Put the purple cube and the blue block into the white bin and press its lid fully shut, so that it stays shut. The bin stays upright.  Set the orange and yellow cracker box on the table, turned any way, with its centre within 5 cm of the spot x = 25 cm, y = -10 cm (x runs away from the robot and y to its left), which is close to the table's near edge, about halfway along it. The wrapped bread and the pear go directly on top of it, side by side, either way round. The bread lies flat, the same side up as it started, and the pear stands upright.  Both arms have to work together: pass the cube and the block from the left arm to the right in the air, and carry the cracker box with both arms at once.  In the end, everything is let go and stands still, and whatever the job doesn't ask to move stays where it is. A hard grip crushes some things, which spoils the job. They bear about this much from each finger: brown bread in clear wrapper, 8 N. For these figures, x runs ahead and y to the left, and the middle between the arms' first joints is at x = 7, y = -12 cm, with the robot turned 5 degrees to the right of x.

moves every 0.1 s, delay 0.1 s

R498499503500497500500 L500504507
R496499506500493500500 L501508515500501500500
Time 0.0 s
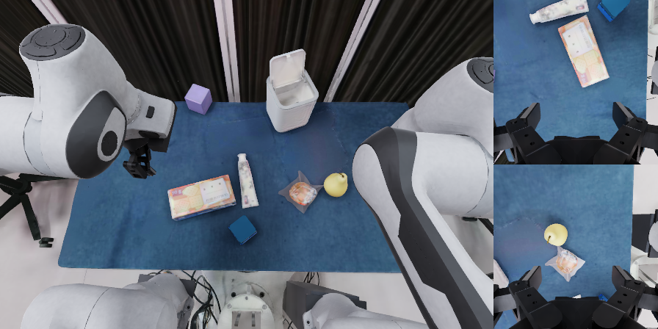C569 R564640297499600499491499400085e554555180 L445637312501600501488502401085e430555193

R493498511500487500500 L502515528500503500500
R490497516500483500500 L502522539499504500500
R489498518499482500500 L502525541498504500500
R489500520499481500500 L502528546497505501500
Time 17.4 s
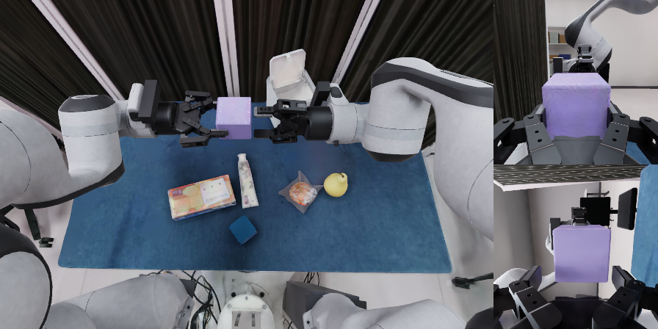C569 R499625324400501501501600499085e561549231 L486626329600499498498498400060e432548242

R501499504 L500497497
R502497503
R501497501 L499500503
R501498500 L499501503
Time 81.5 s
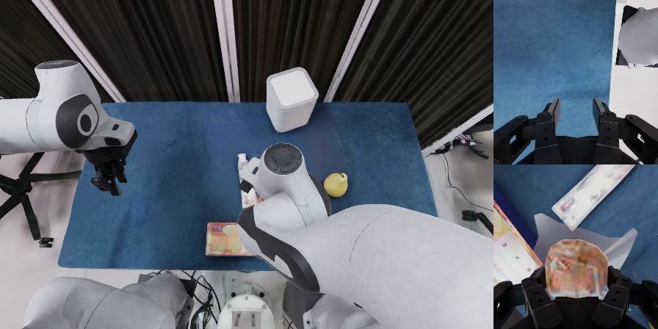C569 R512692294501600498556501583067e550548222 L409669303499590457499457410040e423548229

R470486472502503501500
R466486469502503501500
R473487475502502501500
R471486475502502501500
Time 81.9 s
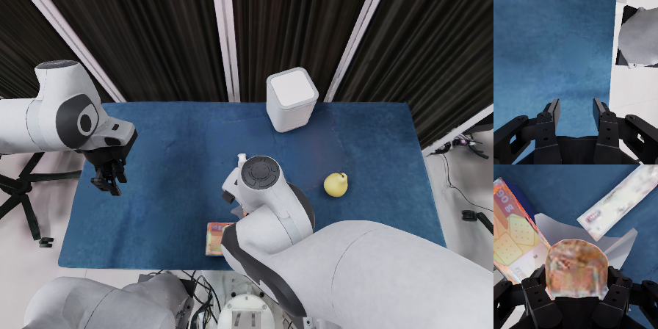C569 R502691287501600498556501583067e548548220 L409669303499590457499457410040e423548229

R468486476502503502500
R465486474502503502500
R461487472502503501500
R461489471502503501500
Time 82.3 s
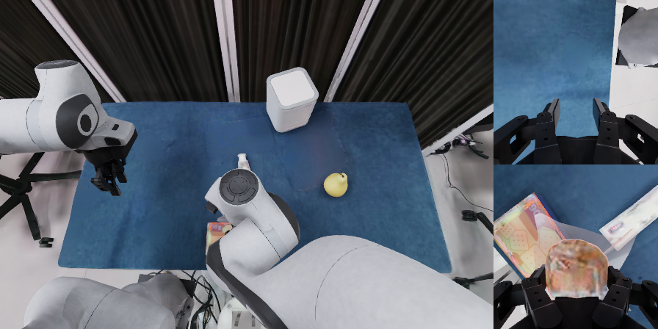C569 R492690281501600499555500583067e547548218 L409669303499590457499457410040e423548229

R468491476501503501500
R473499480
R479505485
R482509487
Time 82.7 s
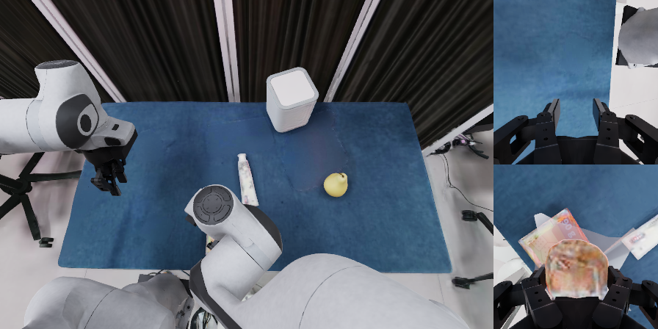C569 R482689274501600500556499583067e546548217 L409669303499590457499457410040e423548229

R486509491
R489510494
R492510497
R494510498
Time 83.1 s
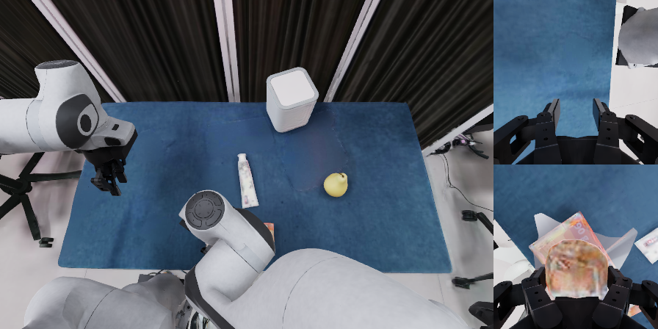C569 R479692272501600498557501582067e543548221 L409669303499590457499457410040e423548229

R495509498
R496507499
R497507500
R497507501
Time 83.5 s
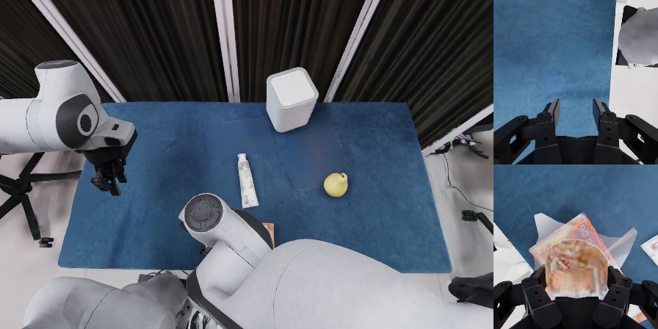C569 R478695271501600498557501582067e542549225 L409669303499590457499457410040e423548229

R498505501
R498503501
R499500502
R499498503
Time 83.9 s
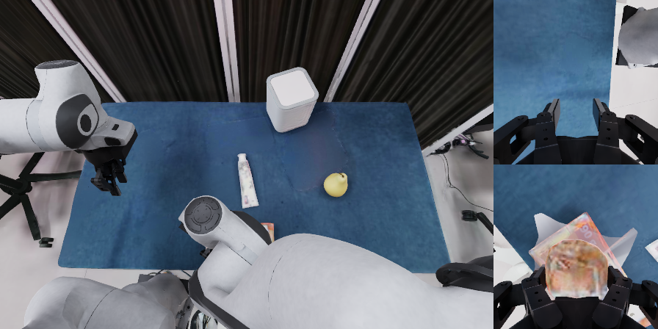C569 R477697270501600498557501582067e541550227 L409669303499590457499457410040e423548229

R500497503
R500497503
R500498502
R501498501
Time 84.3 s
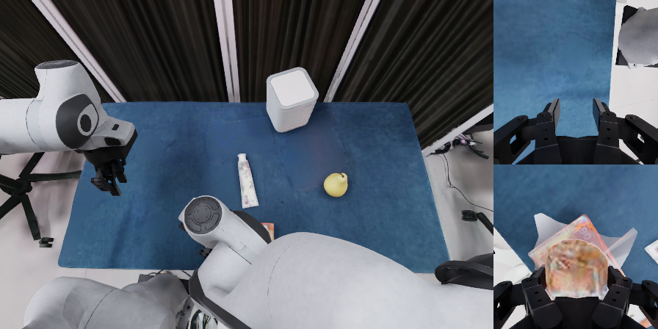C569 R477697271500600499557501582067e540550227 L409669303499590457499457410040e423548229

R501498500
R502498500
R502499500
R502499500
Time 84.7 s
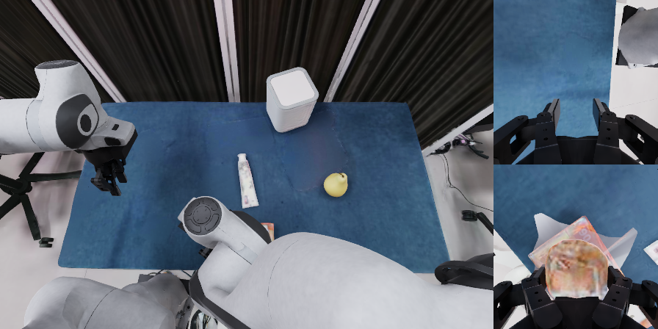C569 R477697271500600499558501582067e540550227 L409669303499590457499457410040e423548229

R502499500
R502499500
R502499500
R502499500
R502499500
R502499500
R502498500
R502498500
R501498500
hold
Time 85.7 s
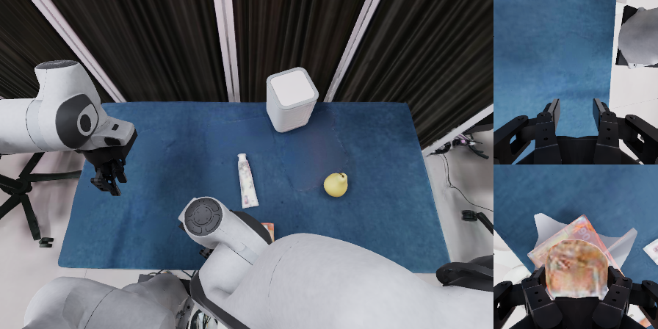C569 R477697271500600500558500582067e541550227 L409669302499590457499457410040e423548229

hold
hold
hold
hold
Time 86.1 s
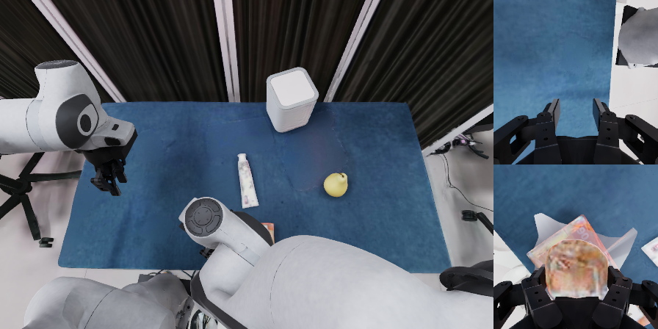C569 R477696271500600500557500582067e541549226 L409669303499590457499457410040e423548229

R500504499
R500508499
R500511499
R499514500
R498514500
R497515501
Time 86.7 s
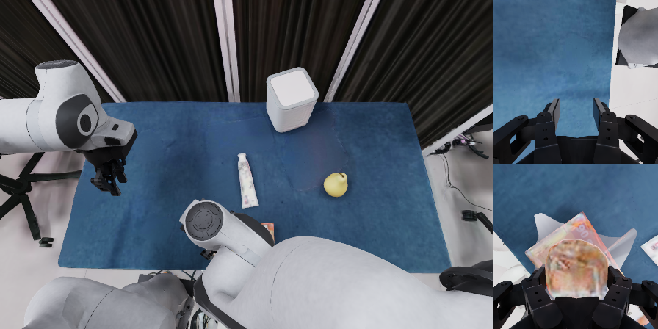C569 R478697271501600502557498582067e541549226 L409669303499590457499457410040e423548229

R496514501
R495512501
R495511501
R495510502
